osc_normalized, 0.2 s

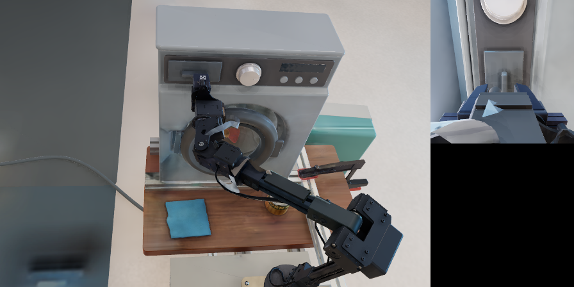R 317 185 429, 100 2 0, 0 1 -100, 28. Camera -206 246 922, 61 -13 -78, -7 -99 11

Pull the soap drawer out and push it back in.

[-0.060, -0.029, 0.000, -0.006, -0.005, 0.034, -0.98]
